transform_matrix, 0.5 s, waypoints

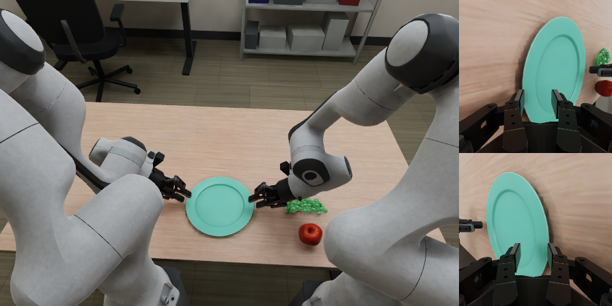R 331 -42 52, 1 73 -69, -1 -69 -73, 36. L 330 217 53, 0 -72 -69, 0 -69 72, 36. Camera -173 22 880, 65 4 -75, 8 -100 1
right matrix: 1.000 -0.007 0.006 0.331 -0.009 -0.687 0.726 -0.042 -0.001 -0.726 -0.687 0.052; gripper: 0.036
left matrix: 1.000 0.003 0.001 0.330 0.003 -0.691 -0.723 0.217 -0.002 0.723 -0.691 0.053; gripper: 0.036

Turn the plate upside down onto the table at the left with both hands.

right matrix: 1.000 0.003 -0.003 0.331 0.004 -0.708 0.706 -0.032 0.000 -0.706 -0.708 0.032
left matrix: 1.000 0.000 -0.002 0.332 -0.002 -0.702 -0.713 0.208 -0.002 0.713 -0.702 0.032
